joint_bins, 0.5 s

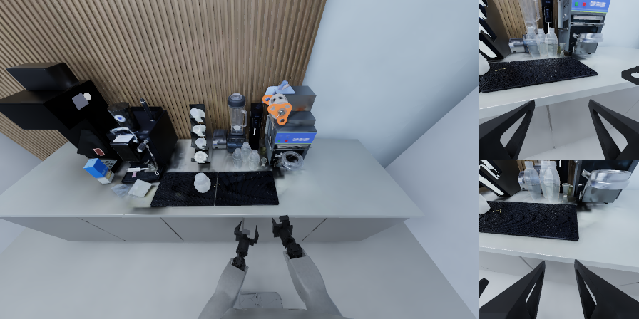R joints 18 -5 9 85 -3 -2 -1, 491 -158 90, 90 13 -42, 14 -99 0, 49. L joints -13 3 -24 -69 -1 -24 -9, 465 12 64, 95 -27 -18, -27 -96 0, 89. Torso joints -30. Base. Camera 158 61 957, 69 0 -73, 0 -100 0

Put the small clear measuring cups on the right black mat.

128 128 128 128 128 128 128 143 128 128 128 128 128 128 128 252 128 148 128 128
